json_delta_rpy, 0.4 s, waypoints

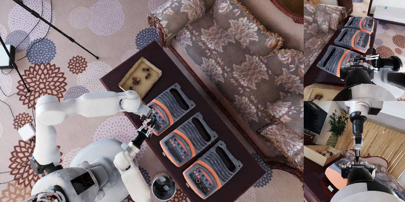R 591 85 160, 94 34 -9, 34 -82 47, 21. L 592 86 170, 22 -41 -88, -92 -40 -4, 20. Camera 500 -24 1447, 11 16 -98, 84 -55 0

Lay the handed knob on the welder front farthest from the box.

{"right": {"position": {"x": 8.5, "y": -137.5, "z": -14.1}, "rotation": {"roll": 5.4, "pitch": 11.6, "yaw": -7.7}, "grip": 0.06}, "left": {"position": {"x": 26.6, "y": 130.5, "z": -26.3}, "rotation": {"roll": 9.6, "pitch": 3.0, "yaw": -10.2}, "grip": 0.31}}
